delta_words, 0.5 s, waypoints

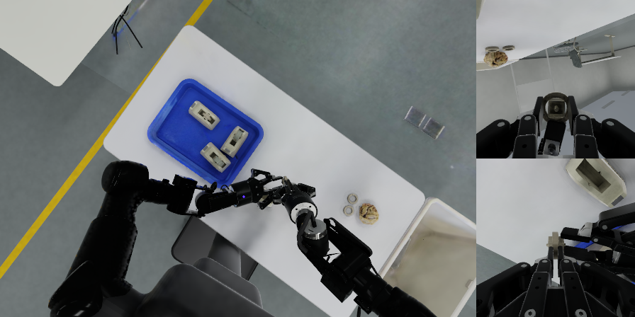R 158 826 -53, -8 91 40, -98 0 -18, 8. L 137 856 -51, 93 29 23, -18 -19 97, 30. Camera 1003, 0 100 3, 100 0 0

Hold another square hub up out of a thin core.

R left 1 near 1 tipaway 0 close 7 L right 2 down 1 tipaway 0 close 6
